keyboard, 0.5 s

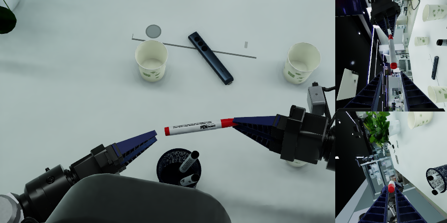R 126 883 311, -91 19 37, 9 96 -26, 15. L -28 886 283, 87 -1 49, -1 100 5, 38. Camera 1140, 0 94 35, 100 0 0

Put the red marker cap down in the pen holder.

R> d3 f1 s2 e1 j3 x15 L> d4 r1 k2 q2
